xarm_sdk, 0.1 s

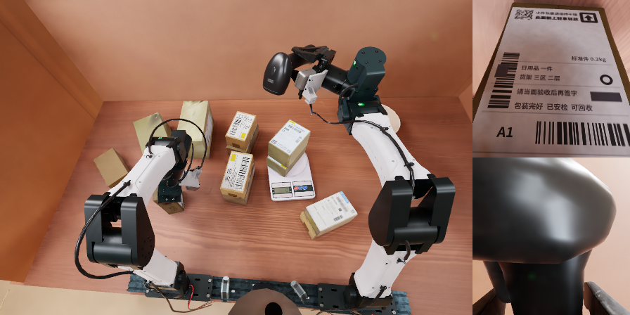R 533 -66 393, 54 84 7, 20 -21 96, 55. L 268 327 110, -11 47 -88, -96 -29 -3, 82. Camera -3 3 822, 49 12 -86, 7 -99 -9
right.set_servo_cartesian([532.7, -66.1, 392.7, 85.8, -16.2, 148.4])
right.set_gripper_position(506)
left.set_servo_cartesian([268.2, 326.9, 110.3, -178.2, 28.6, -72.4])
left.set_gripper_position(764)

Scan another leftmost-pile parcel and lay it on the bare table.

right.set_gripper_position(142)
left.set_servo_cartesian([267.4, 325.5, 108.5, -179.5, 28.3, -73.4])
left.set_gripper_position(603)
